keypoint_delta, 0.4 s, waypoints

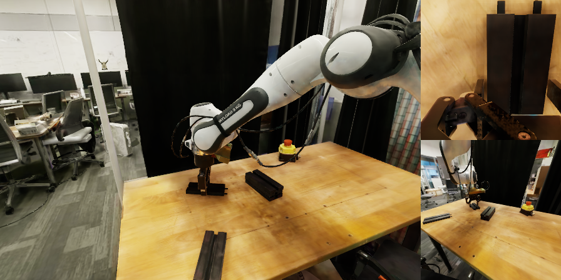R -37 479 708, 0 100 0, -15 0 -99, 71. Camera 488, -1 35 93, 100 4 0

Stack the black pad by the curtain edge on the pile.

R502483500492500452506500547
